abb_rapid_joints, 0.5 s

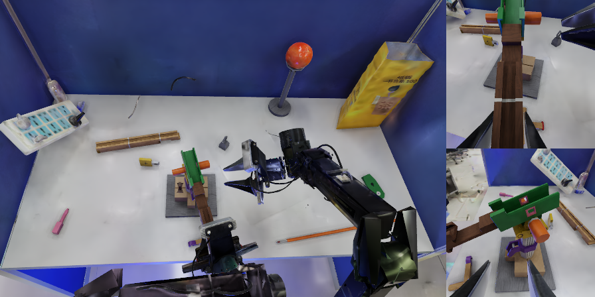R joints 11 101 71 -34 -68 -65, 349 -83 171, 0 94 -34, 100 0 0, 37. L joints -82 120 95 -78 -63 -105, 214 -35 145, 84 24 -48, 27 -96 -1, 26. Camera -2 9 853, 54 -10 -84, -6 -99 8
T_ROB_R: MoveAbsJ [10.6,101.1,70.9,-34.2,-67.7,-64.9], vmax, fine, tool0;
T_ROB_R: g_MoveTo 36.6;
T_ROB_L: MoveAbsJ [-82.3,119.6,94.8,-78.1,-63.3,-105.4], vmax, fine, tool0;
T_ROB_L: g_MoveTo 25.9;

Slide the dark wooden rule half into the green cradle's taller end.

T_ROB_R: g_MoveTo 37.3;
T_ROB_L: MoveAbsJ [-79.9,117.5,93.1,-73.4,-63.8,-99.8], vmax, fine, tool0;
T_ROB_L: g_MoveTo 14.6;
